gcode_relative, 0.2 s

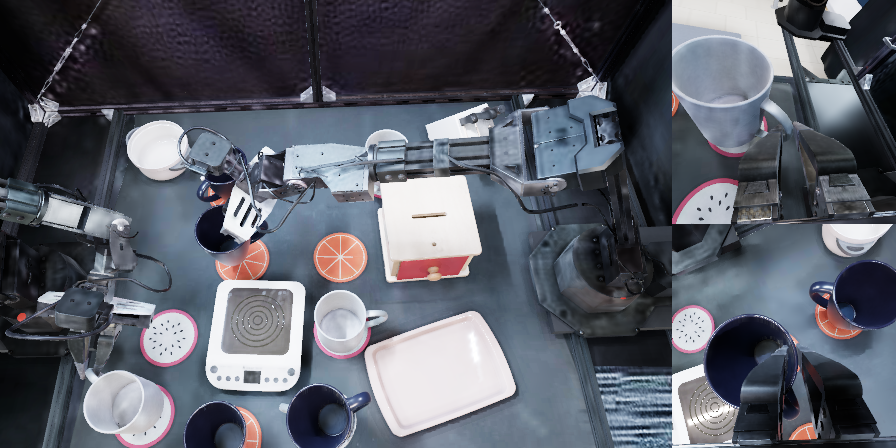R 102 145 134, 18 59 -79, 93 -36 -6, 5. L -144 341 108, -84 22 -49, 8 96 28, 6. Camera -285 -27 839, 45 0 -89, -3 -100 -2

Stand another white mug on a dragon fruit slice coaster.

T1 G91 G1 X-0.1 Y0.0 Z-5.4 A0.0 B0.2 C-0.1 S0.0
T2 G91 G1 X-1.0 Y2.5 Z-3.7 A0.3 B0.0 C-1.1 S0.0
